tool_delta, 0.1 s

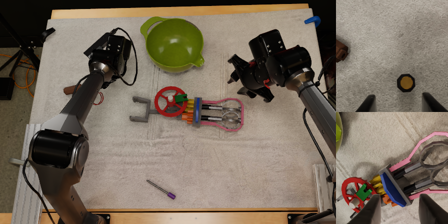R 131 793 388, -36 91 22, 66 41 -62, 32. L -259 902 487, -41 86 32, 66 3 75, 37. Camera 968, -6 93 37, 100 7 0

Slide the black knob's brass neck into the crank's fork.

R500500500500500500499 L501507519498497498501
